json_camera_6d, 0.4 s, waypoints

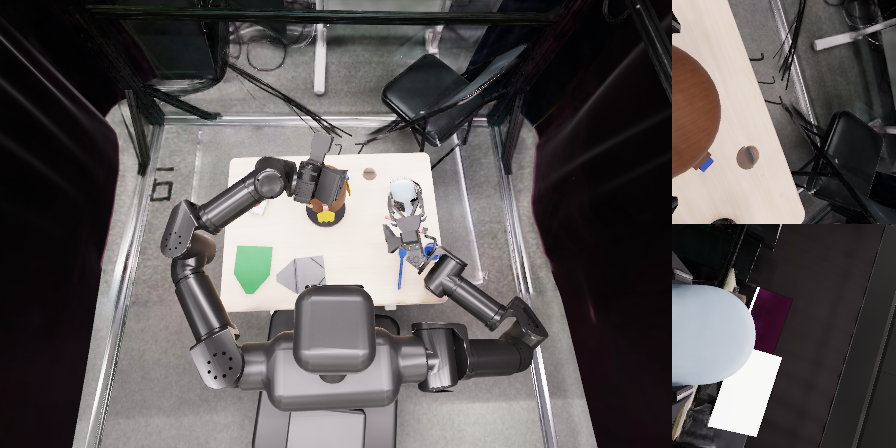R 206 -102 1104, -17 -98 9, 95 -19 -27, 70. L -30 -163 1107, 23 -31 92, 93 35 -11, 105. Camera 1270, 1 -33 -94
{"right": {"position": [0.206, -0.102, 1.104], "rotation": [-0.279, -0.039, -0.959, 0.945, -0.186, -0.268], "gripper": 0.070}, "left": {"position": [-0.030, -0.163, 1.107], "rotation": [0.287, -0.885, -0.367, 0.931, 0.348, -0.111], "gripper": 0.105}}

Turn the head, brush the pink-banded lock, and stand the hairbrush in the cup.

{"right": {"position": [0.266, -0.207, 1.133], "rotation": [0.017, -0.099, -0.995, 0.999, -0.033, 0.021], "gripper": 0.050}, "left": {"position": [-0.030, -0.163, 1.107], "rotation": [0.286, -0.885, -0.367, 0.931, 0.348, -0.112], "gripper": 0.105}}
